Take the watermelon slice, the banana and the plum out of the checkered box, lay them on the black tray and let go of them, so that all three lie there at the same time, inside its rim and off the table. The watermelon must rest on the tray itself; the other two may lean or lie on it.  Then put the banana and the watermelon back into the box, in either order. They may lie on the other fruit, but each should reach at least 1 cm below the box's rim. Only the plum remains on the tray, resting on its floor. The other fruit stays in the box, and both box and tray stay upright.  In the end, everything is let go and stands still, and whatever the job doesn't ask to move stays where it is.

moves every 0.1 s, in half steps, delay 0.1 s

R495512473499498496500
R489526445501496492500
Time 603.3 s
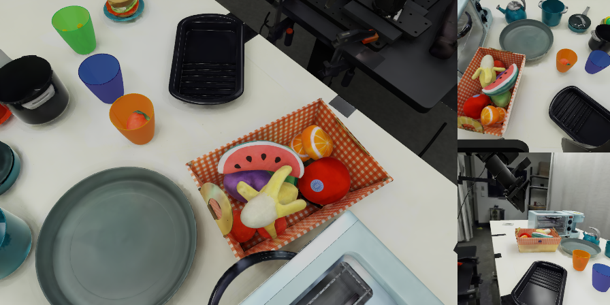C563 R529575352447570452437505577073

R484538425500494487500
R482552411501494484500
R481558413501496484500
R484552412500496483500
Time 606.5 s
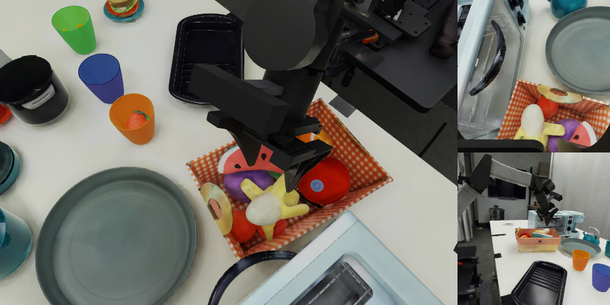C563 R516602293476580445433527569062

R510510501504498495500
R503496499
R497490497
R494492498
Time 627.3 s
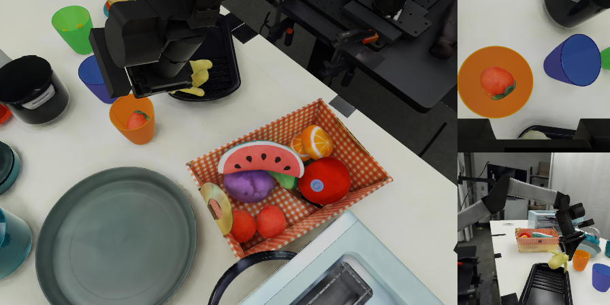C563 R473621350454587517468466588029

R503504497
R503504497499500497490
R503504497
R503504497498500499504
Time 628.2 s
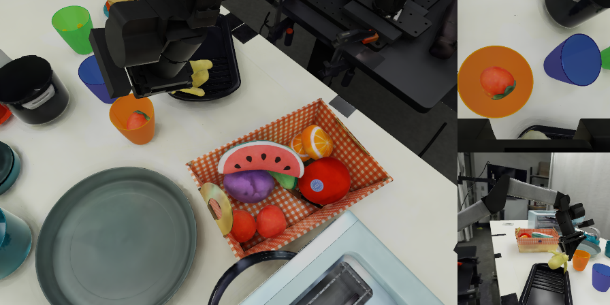C563 R473621350454587517468466588029

R502494501496514505504
R501484503494528511500
R502474505494542517500
R502466505493550519500
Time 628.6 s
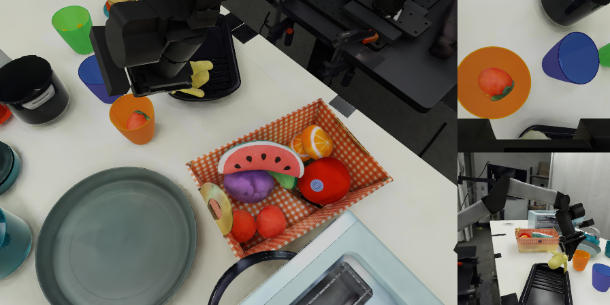C563 R474621351454587519476467591029

R501468504496540518500
R493468502499526516490
R490470503501516515490
R487470502502510513504
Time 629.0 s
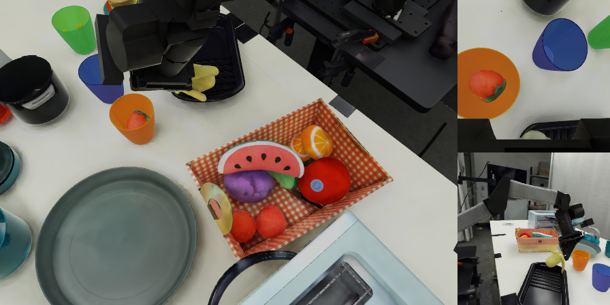C563 R476621351456586524489468594029

R485468501502506513500
R483468500502504513500
R483470500502504513500
R485472501500502513490
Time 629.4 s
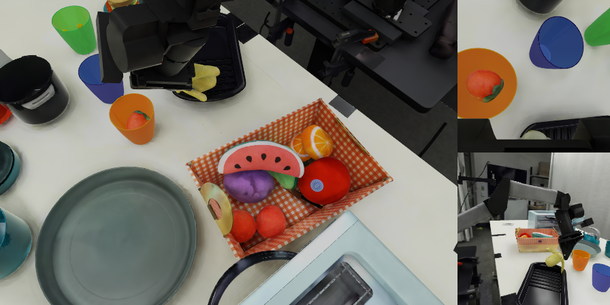C563 R476620351455585526492468594029

R487480500501500509490
R491488501500500506504
R492488499
R492490497
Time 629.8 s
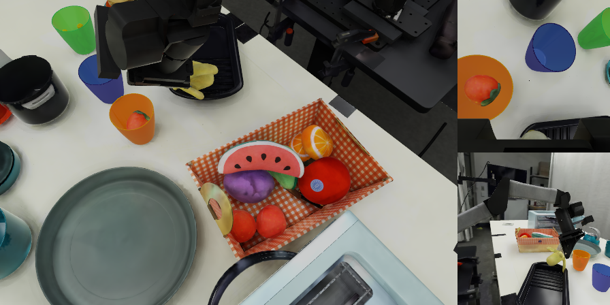C563 R475619351453584527494466594029

R494490498
R495492496
R497492497497498501490
R499492497
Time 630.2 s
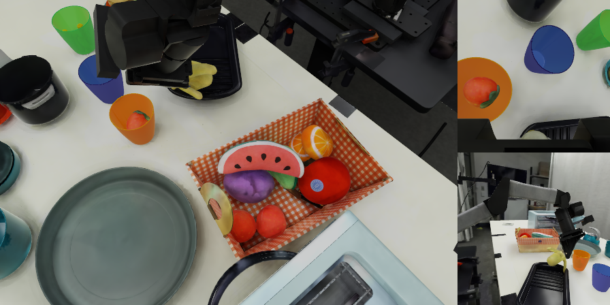C563 R474619351452583528495466594029

R499492497497498501504
R499492497
R499492497
R501488498
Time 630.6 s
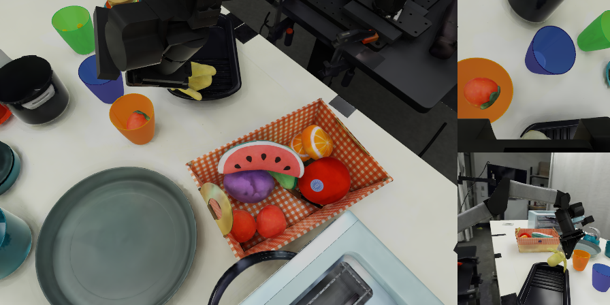C563 R474619351452583527494466594029

R501488498
R501488498
R501492498
R503496499
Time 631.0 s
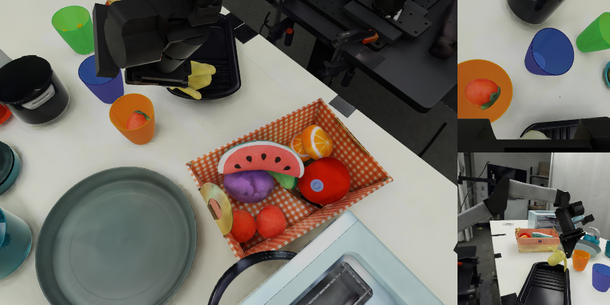C563 R474618351451583527495466594029

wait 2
R502504501
R502504501
R502502505491512497500
R500498511480524497500
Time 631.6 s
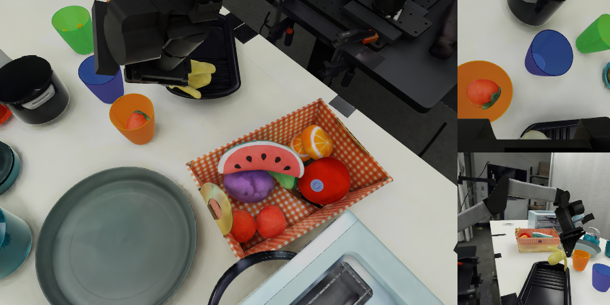C563 R474617351451583526494467594029

R502496513472536496500
R500492519466544499500
R498490518473536499500
R502492518473538497500
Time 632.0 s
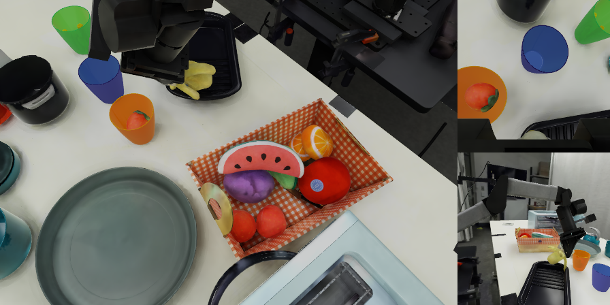C563 R473617352455586522508479597029

R509496516472538495500
R513498511477532494500
R512498508485524495490
R511498506491516495490
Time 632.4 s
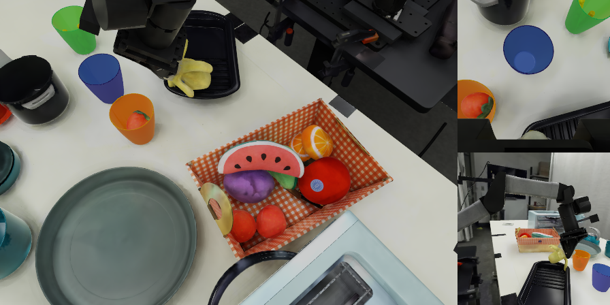C563 R473616353457588519519488597029

R511504504496512494504
R509504503496510494500
R507504505498508495500
R504504506499506497500
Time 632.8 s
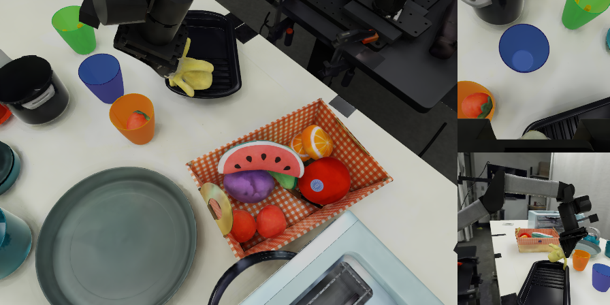C563 R474615353459589519523490597029

R502508505
R500512506
R502512505
R502512505
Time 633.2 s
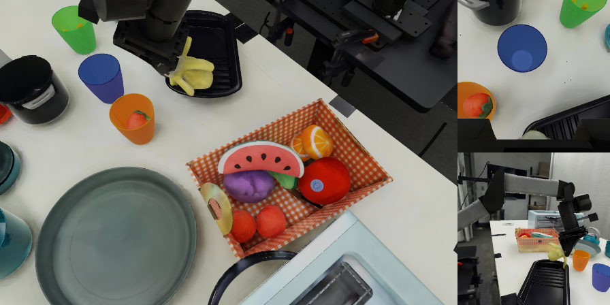C563 R474614353459589518525492596029

R502512505
R501510503
R497504501
hold
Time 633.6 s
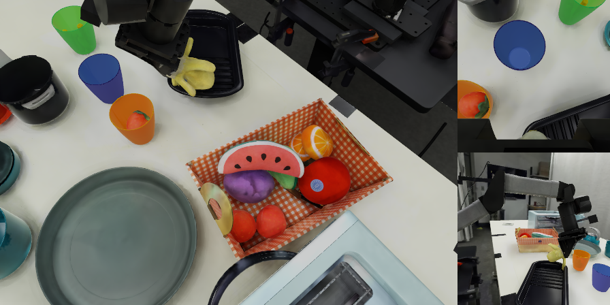C563 R475616353460590519525491596029

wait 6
R498514499499496502490
R498526499499494504490
R501530498497492508490
R498514495494490517490
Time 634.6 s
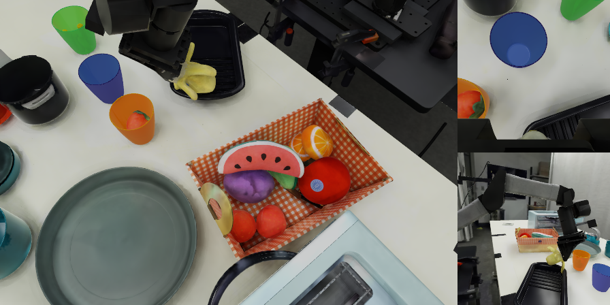C563 R476621354462590520524489596029

R498496493493492532490
R501496492494494540490
R503490491496496543490
R500486487499496544490
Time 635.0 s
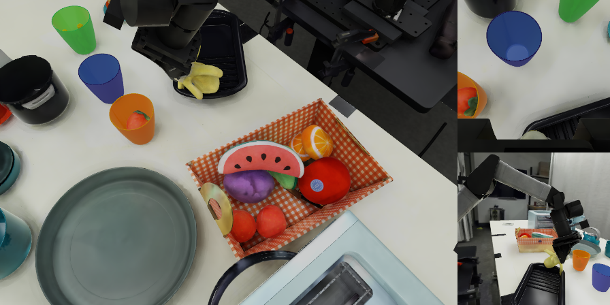C563 R478621356449585516524496597029

R500482483500498542490
R500480481498498544490
R502476482498498544490
R504472482496500543490
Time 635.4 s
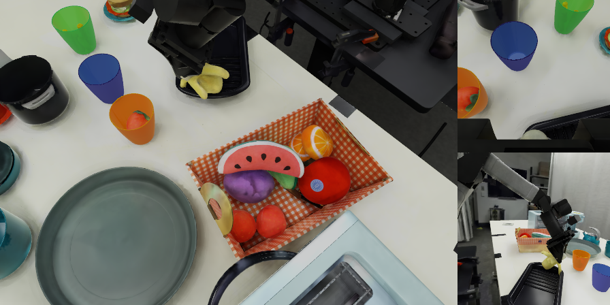C563 R480621357436575515522499597028

R498476482496500535490
R494480481496500524490
R491484482497500516490
R495486483495502513490
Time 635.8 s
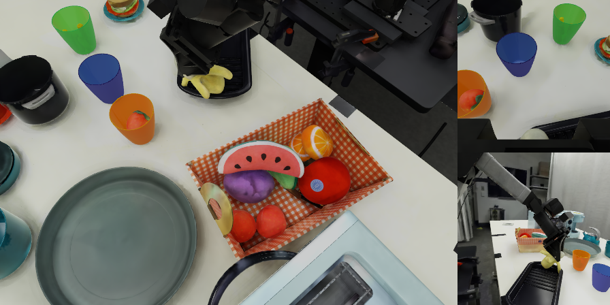C563 R480619356429569515522501598028

R496488486498502512490
R498490487499500510490
R500490487497500508490
R501492492
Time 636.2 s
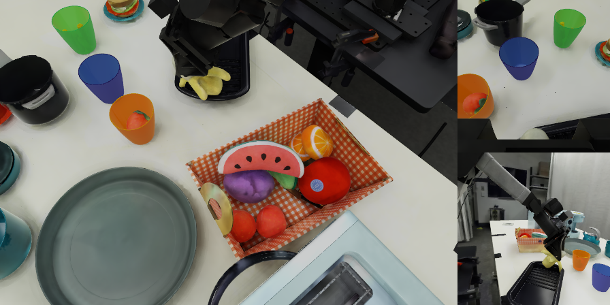C563 R480619355426566515522502598028

R501492498
R502494501
R502494501
R502496501
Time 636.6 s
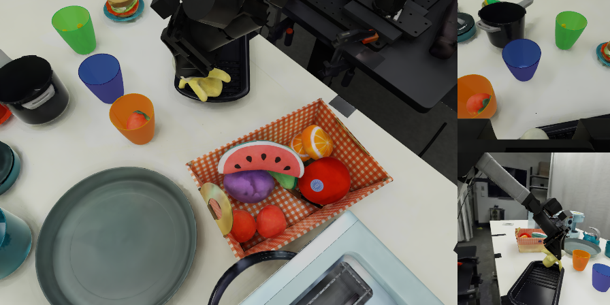C563 R480618354425565514521503598028

hold
hold
hold
hold
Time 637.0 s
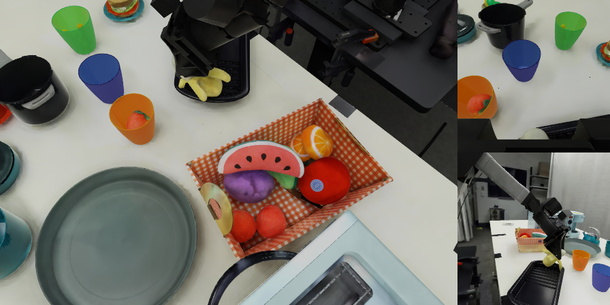C563 R479618354425565514522504597028

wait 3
R495502507485500495490
R492504512470500489490
R488508515457498485490
R482510521446500484490
R483512519443498482490
